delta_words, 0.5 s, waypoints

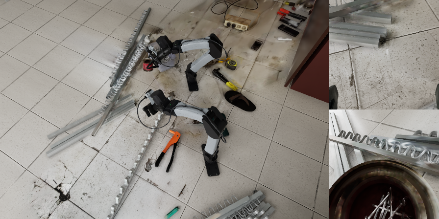R -116 1099 1058, -82 49 -31, -18 28 94, 73. L -91 1117 740, -54 65 53, 70 0 71, 98. Camera 1282, 0 85 53, 100 0 0

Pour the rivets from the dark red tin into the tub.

R right 21 up 31 away 65 tipnear 16 cw 4 tipleft 1 close 5 L right 0 tipaway 0 open 1
